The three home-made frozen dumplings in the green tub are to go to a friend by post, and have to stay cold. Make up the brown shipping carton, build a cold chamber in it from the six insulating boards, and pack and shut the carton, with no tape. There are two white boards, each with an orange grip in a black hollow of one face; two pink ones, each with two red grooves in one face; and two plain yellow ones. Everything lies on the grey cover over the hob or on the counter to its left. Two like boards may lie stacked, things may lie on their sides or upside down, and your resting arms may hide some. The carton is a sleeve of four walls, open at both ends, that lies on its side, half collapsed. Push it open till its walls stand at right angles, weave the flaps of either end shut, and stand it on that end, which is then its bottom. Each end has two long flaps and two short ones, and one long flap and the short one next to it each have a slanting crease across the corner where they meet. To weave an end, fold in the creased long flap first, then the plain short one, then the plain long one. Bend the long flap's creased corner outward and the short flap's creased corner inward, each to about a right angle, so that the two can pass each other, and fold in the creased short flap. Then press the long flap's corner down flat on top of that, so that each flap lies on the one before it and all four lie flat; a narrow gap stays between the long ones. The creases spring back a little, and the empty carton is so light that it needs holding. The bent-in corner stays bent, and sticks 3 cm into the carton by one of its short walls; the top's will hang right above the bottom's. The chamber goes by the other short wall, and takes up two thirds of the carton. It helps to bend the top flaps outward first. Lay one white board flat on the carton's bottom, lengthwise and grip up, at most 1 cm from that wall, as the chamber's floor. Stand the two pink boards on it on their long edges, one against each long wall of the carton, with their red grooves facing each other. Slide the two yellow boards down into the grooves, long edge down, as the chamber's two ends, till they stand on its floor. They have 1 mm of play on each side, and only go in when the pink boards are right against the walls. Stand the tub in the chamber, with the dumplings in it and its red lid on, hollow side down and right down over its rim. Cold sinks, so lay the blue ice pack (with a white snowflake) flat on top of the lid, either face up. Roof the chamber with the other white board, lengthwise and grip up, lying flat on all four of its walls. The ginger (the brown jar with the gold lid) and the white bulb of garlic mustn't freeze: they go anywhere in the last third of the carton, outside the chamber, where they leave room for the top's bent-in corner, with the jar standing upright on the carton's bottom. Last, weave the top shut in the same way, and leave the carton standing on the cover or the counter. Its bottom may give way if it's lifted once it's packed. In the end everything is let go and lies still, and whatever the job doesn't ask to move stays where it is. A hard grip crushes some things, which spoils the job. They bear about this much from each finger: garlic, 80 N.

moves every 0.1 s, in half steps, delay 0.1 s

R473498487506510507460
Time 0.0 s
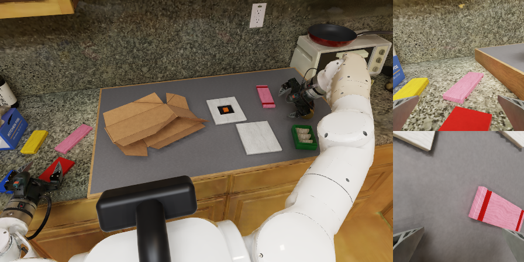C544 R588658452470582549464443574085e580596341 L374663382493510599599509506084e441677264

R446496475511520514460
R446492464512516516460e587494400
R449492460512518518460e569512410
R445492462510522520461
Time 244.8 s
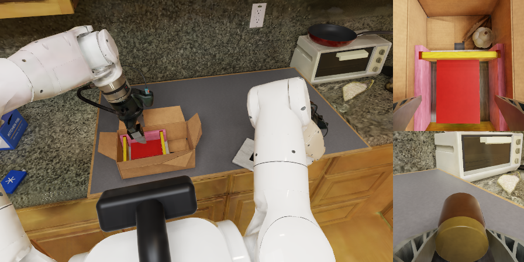C544 R611663447538526589592500461049e542581354 L457639391525597505520500402077e412558314

L503468504
L502472502
L502476502
L502480502
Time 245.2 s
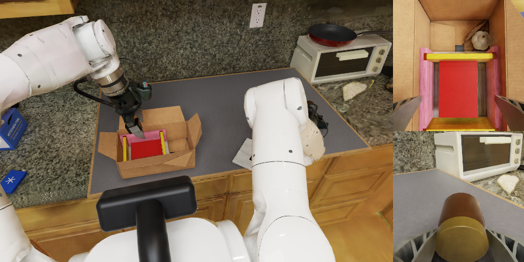C544 R611663447538526589592499461049e541582355 L457634391525597505520500402077e413557313

L504482501
L504480499
L502480502
L502486502
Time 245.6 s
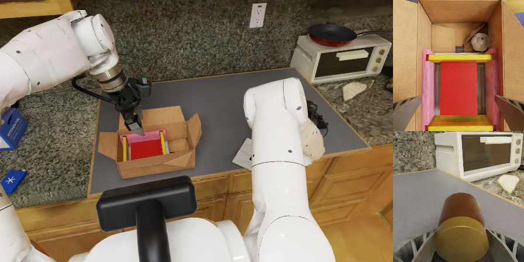C544 R610663448538526589592499461049e541582355 L457631391525597505520500402077e414556313

L502492502
L502494500
L502494500
L502496500
L502496500
L502496500
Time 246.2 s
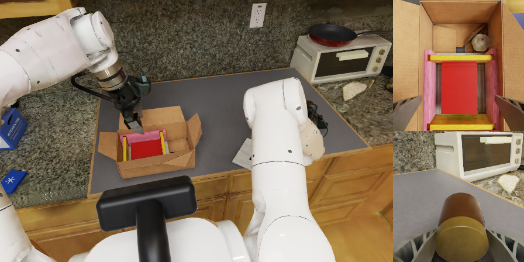C544 R610663448538526589592499461049e540582355 L457630392525597506520500402077e414556313

hold
hold
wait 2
R493474497498500502490 L473496496500492500505
R487446497497502505490 L443492491498482500505
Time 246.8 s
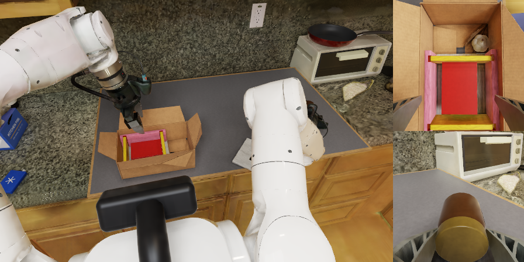C544 R610663447538527589592500461049e540581354 L457629391525597506521500402078e413556312

R480424500499502504490 L423490492498476502500
R483444506 L450496494500486502500
R469458498498504509490 L451498492500486500500
R452462487493508516490 L436498489498482500500
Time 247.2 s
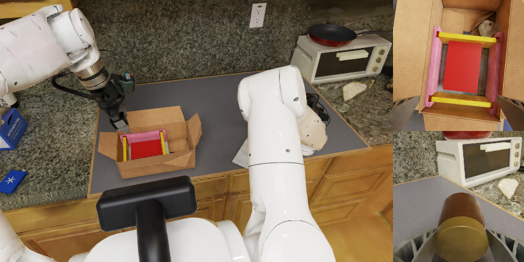C544 R607654446538530587591502459049e535572350 L446628390524597508532500405081e408555307

R437444493493506516490 L420494490498478500500
R455458499498502509490 L450498494498486500500
R458460496498504509490e459468472 L450502494500484502500
R450464488493508514490e453460461 L437506491498480502500
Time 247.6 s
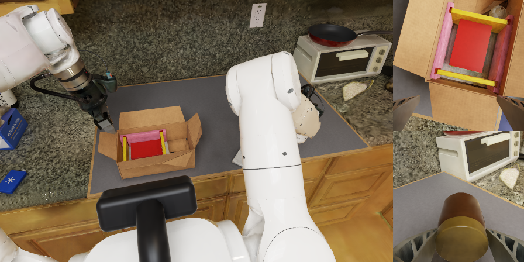C544 R598648444539539584589510455049e528562344 L434627388523597510543499410081e404554303

R437444493493508514490 L422506490498478500500
R457456501498504509490 L451506492498486500500
R459460498498504509490 L451510492500486500500
R450466488491508516490 L439516490500482502500
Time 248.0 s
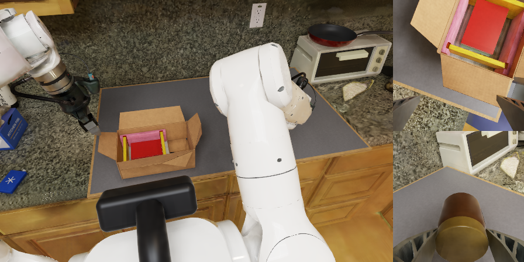C544 R589642442539547579585515449049e521555337 L423628386521597512554499416081e400555299

R437452491492508518490 L422520490498478502500
R461458498498506509490 L453512491498486500500
R459462498498506509490 L452514494498486500500
R447468489493508516490 L437518493500482500500
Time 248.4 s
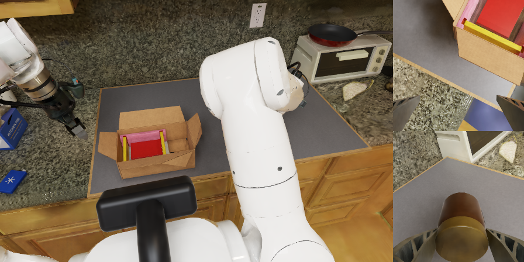C544 R580637439538556573580520443049e517550329 L412631385518597513563499422081e396556296

R435456493493508518490 L422524490498476502500
R461464500498504511490 L451514492498484500500
R461470498498504511490e511480473 L455514491500488500500
R449476488493508516490e514478470 L437518493500482502500e492502489
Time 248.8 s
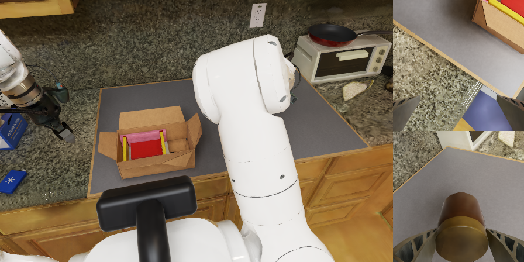C544 R570632436536564568574525438049e515547323 L401634383516598515572499430081e393558294

R437468491494510520490 L424524487498478502500e492504491
R467472497496506511490 L451516492498486500500
R462476496496506511490 L452514494498486500500
R451478490493510516490 L439520492498480500500
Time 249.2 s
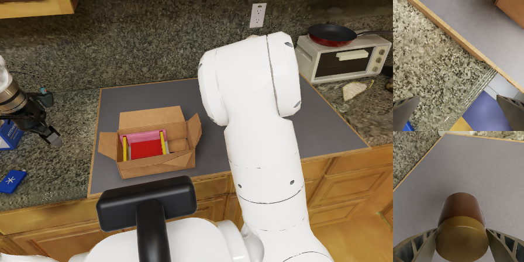C544 R560629434532571562568529432049e516544319 L390637382514598516579499439081e391559292

R435472491492508518490e517488482 L424528487498476500500
R463476498496504511490e520490488 L451520490498486500500
R462476496497506513490 L453522491498486500500
R452480485492510518490 L441528492498482500500
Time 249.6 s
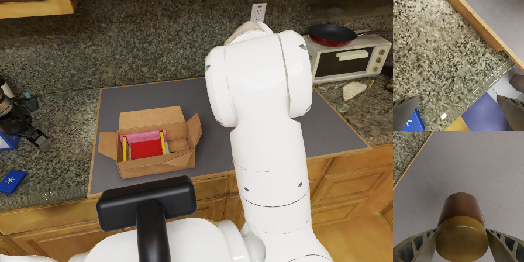C544 R550626432528578556561531427049e518542317 L379640380511598517586499449081e388561291

R435472491492508520490 L426536487498478500500e490512502
R464478495496506511490 L453524489498486500500e499502504
R464480495497506513490 L453526489498488502500
R450480488493510518490 L445534493498484502500
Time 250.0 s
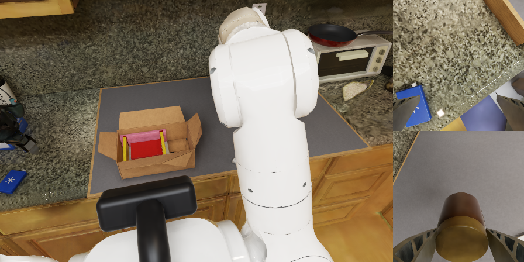C544 R540623429522584550553533422049e519542316 L368645378509598518591499458081e387563292

R439472490492510520490 L432544488498480500500
R464480493496506511490 L455530489498486500500
R464482495496506511490 L457530491498488500500
R450484486491508516490 L449538492498484500500
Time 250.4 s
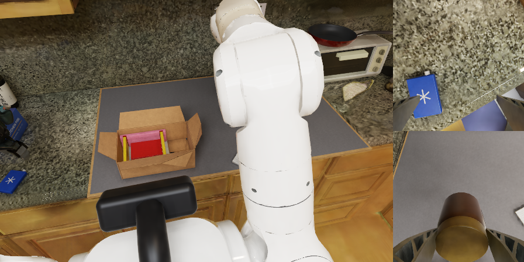C544 R531620427516588545545534417049e520542317 L358651377507598518595500468081e384567292

R436478489492508520490 L436548489498480500500
R464488493495506513490 L457532491498488500500
R464492493495506513490 L457532491498488500500e499512515
R450492488491510516490 L447540491500484502500e497518517
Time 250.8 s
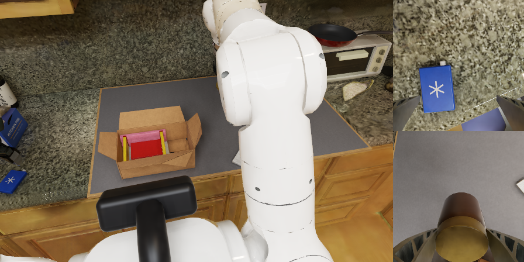C544 R520617424508592539537534413049e520542318 L349658376505598518597499477081e382571295

R438488486490510519490 L433550483496480503500
R464492493494506511490 L459532488496488501500
R460496492493506514490 L482514492
R442498486490510520490 L495504497
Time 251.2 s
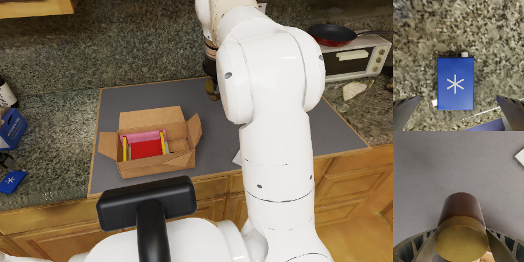C544 R511616422500594533528532409049e521543320 L340664374502599517599500487081e382575298

R438496486490508520490
R442500486490510520490
R438502486490510520490
R442502486490508519490
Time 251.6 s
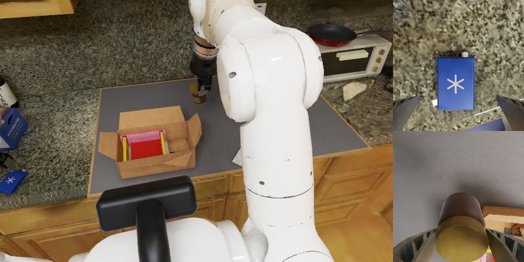C544 R498616418489596527517528406049e521544322 L340664374502599517599500487081e382575298

R468500492494506511490 Le508492507
R476500493496504509490 Le510490508
R472500492494506509490 L498500498
R470502492494504509490 L500498502
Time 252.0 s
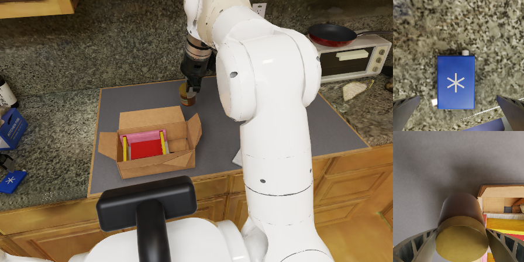C544 R490617417481596523511525404049e521545323 L340665374502599517599500487081e383574299

R476500495495504507490e512502508 L500496502
R483500495497504507490e513500505
R487498499497502507490
R489498498497502507490
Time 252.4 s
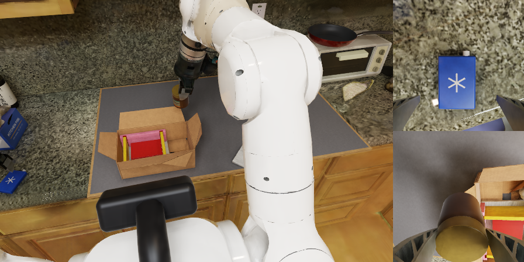C544 R485617415477595520507523403049e522545324 L340665374502599517599500487081e383574299

R487498497497502505490
R487498497499502504490
R487500497499502504490 Le509492506
R493500497 Le509492506
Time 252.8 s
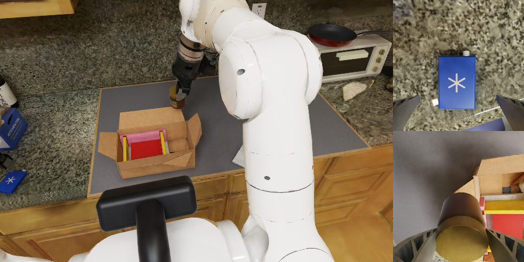C544 R483617415475595519505521402049e523546325 L340665374503598517599500487081e383574299

hold
hold
hold
hold
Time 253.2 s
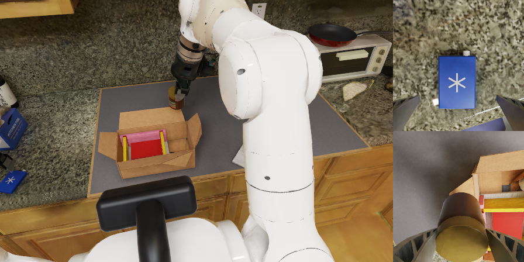C544 R482618415474595519505521402049e523546325 L340665374502599517599500487081e384573300

hold
hold
hold
hold
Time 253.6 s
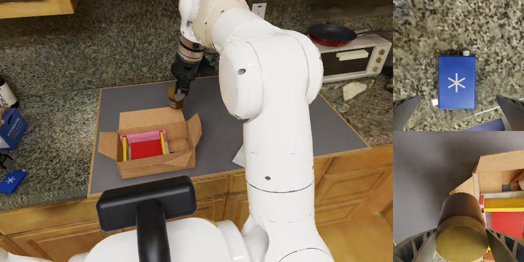C544 R482617415474595519505521402049e523546325 L340665374502599517599500487081e384573300

R503516473487496499490 L499528504
R504532448475494499490 L498556509
R504532458479494498490 L500556502
R505540464484496499490 L500548500
R504550458481494498490 L501546504
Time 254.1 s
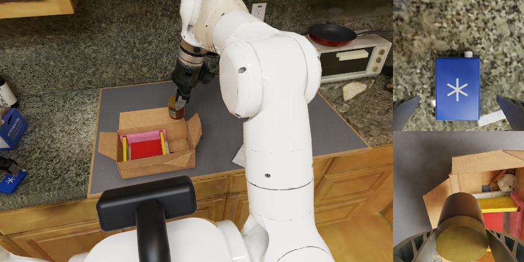C544 R482622407474596507508509401049e523547327 L339672375502599517599500487081e383577302

R505542466485496497490 L502536502
R503546485494498499490 L502534500
R501556496e513506514 L501536504
R501566494e514510518 L502530500
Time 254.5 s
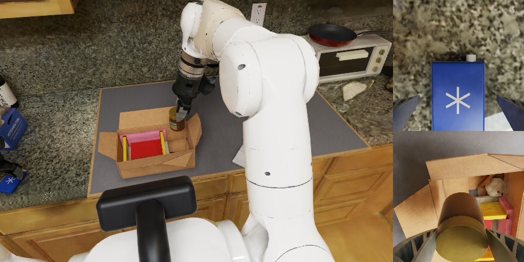C544 R483631402475597500510502401049e523548328 L340679376502598517599501487081e382580304

R503566495 L500512498
R505562497
R503554495
R501544496 L502504500
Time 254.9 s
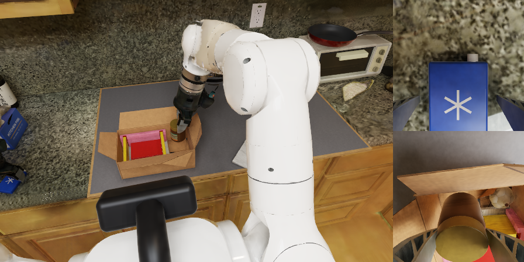C544 R483643402474597500510502400049e525549331 L339681376502599517599500487081e382581304

R501526496 L502504500
R502520498
R500522500
R502524498
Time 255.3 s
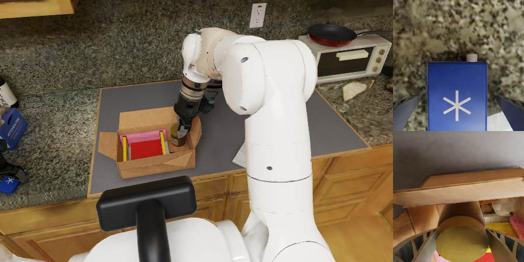C544 R483648402475597499510502400049e525550332 L340682376502599517599500487081e382581304

R501520496
R502518498
R500518498
R502520498
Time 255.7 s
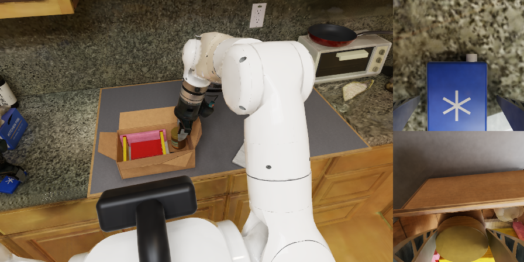C544 R483651402475597499510502400049e525551333 L340682376502599517599500487081e382581304

R502516498
R502510498
R500506498
R500504498
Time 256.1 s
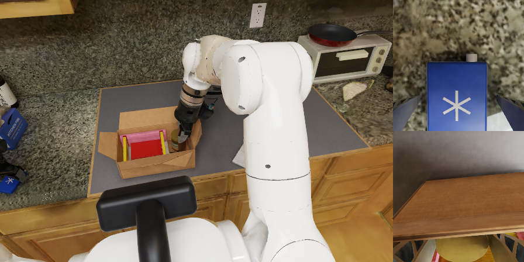C544 R483653402475597499510502401049e524552334 L340682376502599517599500487081e382581304

R502504498
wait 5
R500504500
R500508500
R500510500
R500512500
R500510500
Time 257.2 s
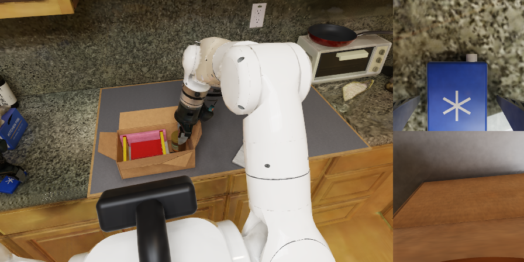C544 R483655402475597499510501401049e524552334 L340682376502599517599500487081e382581304

R500510500
R500512500
R500500500
R500500500
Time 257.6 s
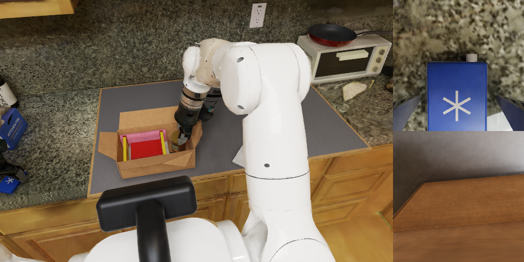C544 R483656402474597499510502401049e524552334 L340682376502599517599500487081e382581304

R500500500
hold
R502500500500500500514 L500500500500500500460
R502500500500500500510 L500500500500500500460
R500476500500500500508 L500500500500500500460
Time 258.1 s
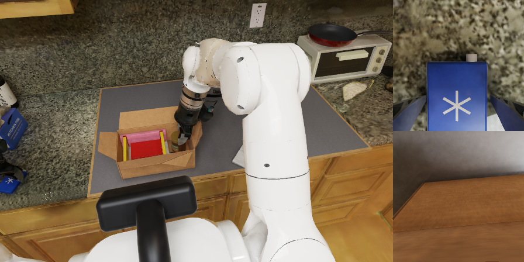C544 R483656402474597499510502401054e524552334 L340682376502599517599500487064e382581304

R500452498 L500500500500500500460
R499430504 L500500500500500500460
R499428506 L500500500500500500460
R499434506
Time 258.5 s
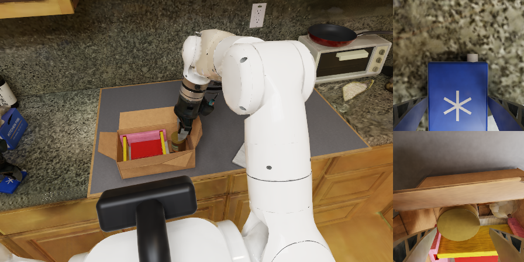C544 R483647401475597498510501401059e525550332 L340682376502599517599500487059e382581304

R499460504
R498468502
R500468500
R499464504
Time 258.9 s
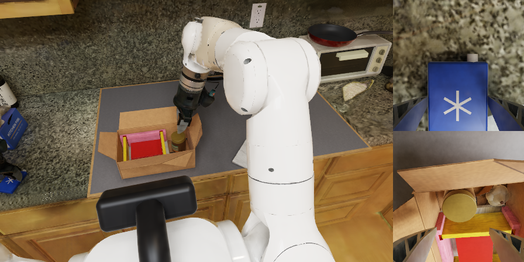C544 R483639401474597498510501401059e525549330 L340682376502599517599500487059e382581304

R499470504
R500476502
R500480502
R500482502
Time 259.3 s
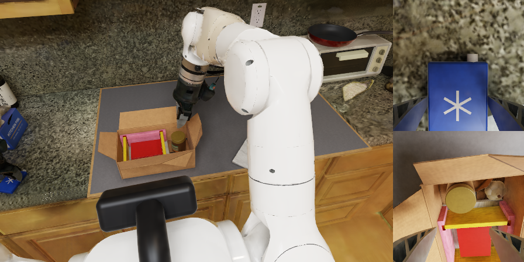C544 R483634402474597498510501401059e525548329 L340682376502599517599500487059e382581304

R500482502
R500482502
R498484502e512498500
R500490500e512498500
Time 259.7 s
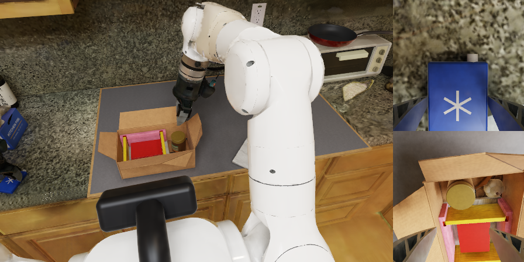C544 R483631402475597499510501401059e526548329 L340682376502599517599500487059e382581304

R500494500
R502496502
hold
hold
R532496495500508500482 L504472499
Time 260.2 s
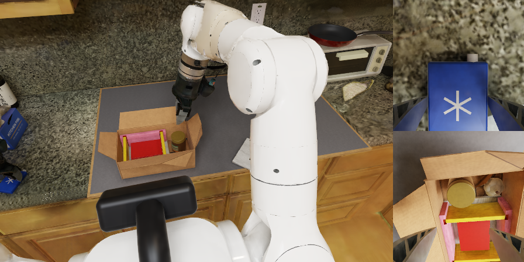C544 R482631402474597499510501401059e527547329 L340682376502599517599500487059e382581304

R560494492500514500482 L510444500500502500490
R573492489500518500490 L511424504502504502490
R543492493500512502500 L508450507
R543496491500512502500 L522458506500508500490
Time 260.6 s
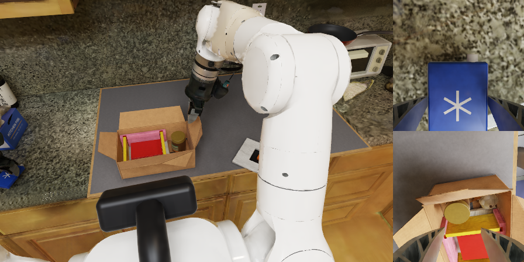C544 R493630400475597501501501400041e532545325 L341672376503598518599500486059e383576302

R559502490500514500500 L537452502498514500490
R573502487500518500500 L545438509500516502490
R543500493500510502500 L528458508502510502490
R541506491500510502500e536496484 L529462504500510502490
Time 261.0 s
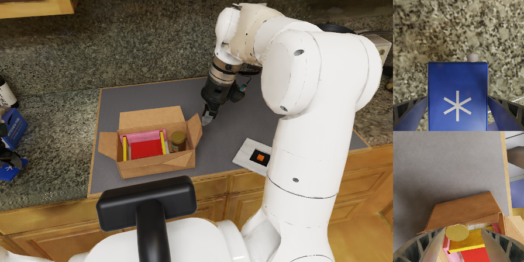C544 R504630398475597503492501400041e538542320 L348664377504598517597500478059e386570300

R557512490500514500500 L537452502500514500490
R569514486500518502500 L549438508500516500490
R541508491500512502500 L528460506500510502490
R541510491498510502500 L530464506500510502490
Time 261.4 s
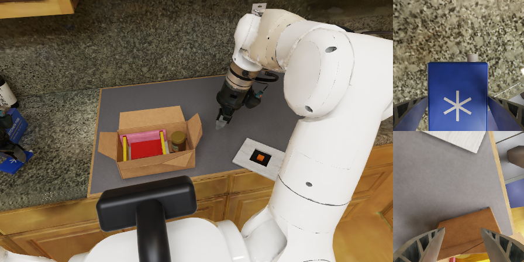C544 R515633396475597506482501402041e544541317 L356655378506598516595499469059e389565298

R557514490500514500500 L542458504500514502490
R571518489500518500500 L553444509502518502490
R539508492500510502500 L534462507502512500490
R539510492500510502500 L536468507500512500490
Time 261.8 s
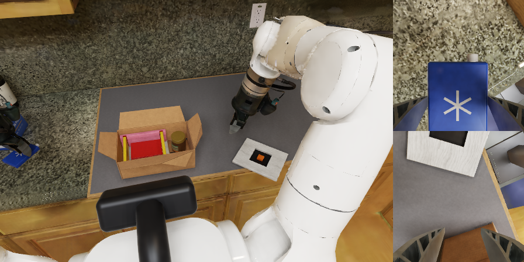C544 R526635394476597507473501404041e549541314 L364648379507598516592500461060e392560297

R555516491500514500500 L548464506500516502490
R569522488500516500500 L561452510500520502490
R539514492500510502500 L538466506500514502490
R537516492500510502500 L539474508500514502490e509490494
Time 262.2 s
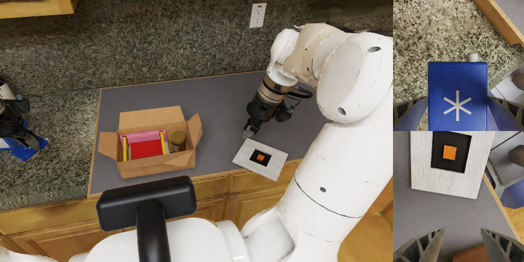C544 R537639393476597510464501407041e553541311 L373641380509598515587499451060e396557296

R551524491500512500500 L553472507500518502490
R563532489500516500500 L572462512502522500490
R535520493500510502500 L542474506502514500490
R535522493500508502500 L542478506500514500490
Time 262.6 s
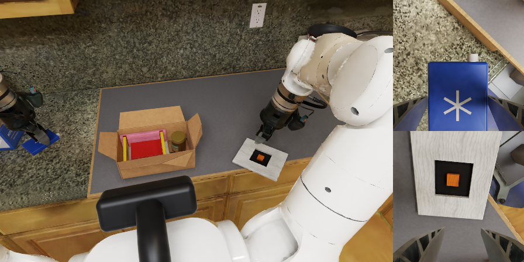C544 R547643391477597512456500410041e557542310 L383636381510598514581500442060e398554296

R550528494500512500500 L552476505500518502490
R561538489498516500500 L570468510502522502490
R533522493500508502500 L544476507502514500490
R509510496 L542478506500514500490
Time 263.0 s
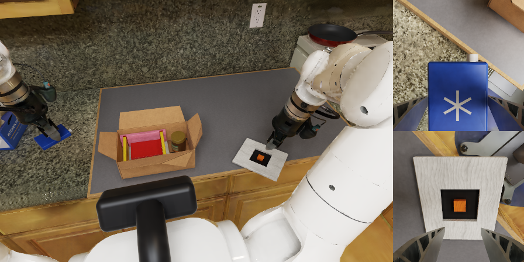C544 R557649389478597513449500414041e560543310 L393632382512598513574500433060e402552296

L555474507500518502490
L570468512500522502490
L544478507500514502490
L540480508500514502490e509498504
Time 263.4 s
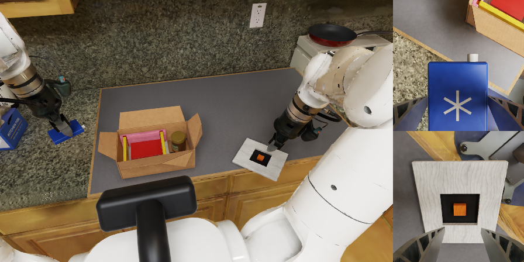C544 R558650389478597513449500414041e561543309 L404628383514598511565499424060e406550297

L555478507500520502490e511496506
L574474511502524500490
L574484511502524500490
L574492511500522500490
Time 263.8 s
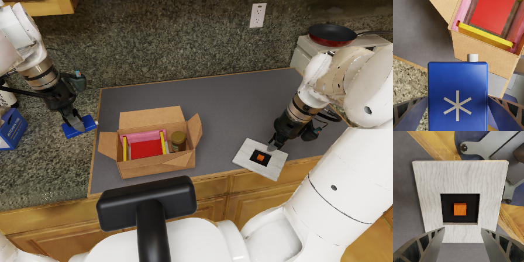C544 R558650389478597514449500414041e561543309 L415624385515598510554500416060e409549299

L573496509500524500490
L573504509500524500490
L573512509500522500490
L567516508500522502490
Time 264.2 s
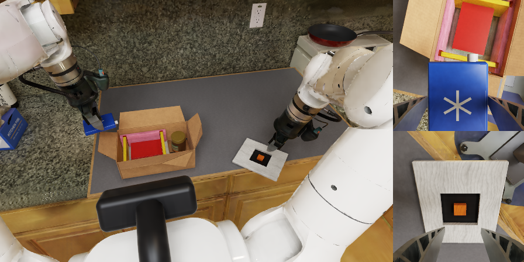C544 R558650389478597514449500414041e561543309 L430624387516598507540500408060e413549303

L544510505500514502490
L535510503500512500490
L534512505500512500490
L535512503500510500490
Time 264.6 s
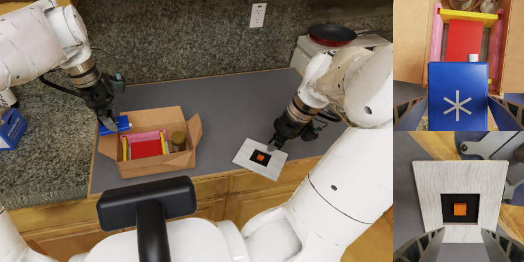C544 R558650389478597514449500414041e561543309 L439627388517598506530500405060e416550305

L529508504500508500490
L523506503500508502490
L519506502500506502490
L515502503500506500490
